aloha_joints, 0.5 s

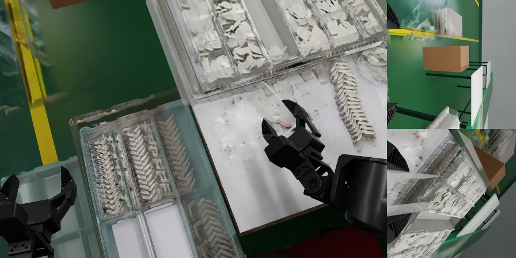R joints 37 -79 -23 -148 -57 43 -40, 449 -313 147, 93 -3 -37, 22 -75 62, 56. L joints 2 7 9 -157 15 77 -3, 474 223 187, 95 -15 -28, -15 -99 2, 94. Camera 136 -1 969, 38 -13 -92, -32 -95 0
[0.035, 0.129, 0.157, -2.740, 0.269, 1.337, -0.057, 1.00, 0.647, -1.371, -0.402, -2.586, -0.989, 0.747, -0.704, 0.59]

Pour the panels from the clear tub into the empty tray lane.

[0.035, 0.129, 0.157, -2.740, 0.269, 1.337, -0.057, 1.00, 0.341, -0.872, 0.165, -2.636, -1.277, 0.561, -1.260, 0.42]
